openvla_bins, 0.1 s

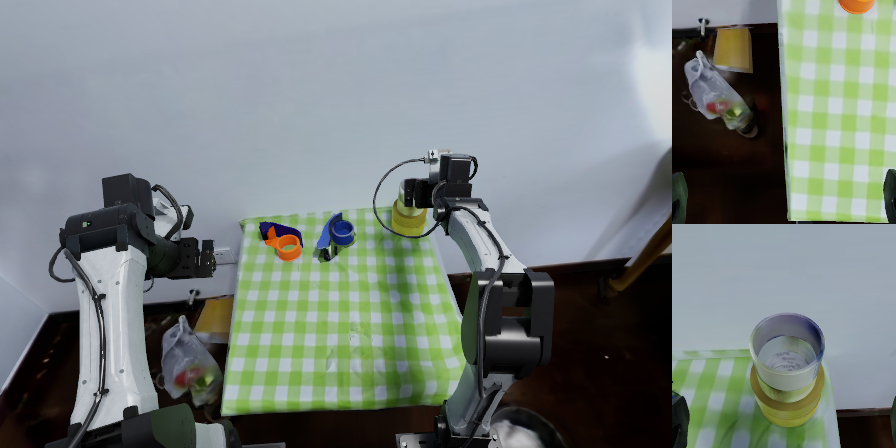R 233 -96 858, -3 -31 95, 100 -6 1, 97. L -288 82 645, -1 29 96, 100 -7 3, 98. Camera 829, -4 -69 -72

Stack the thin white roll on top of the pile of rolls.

done
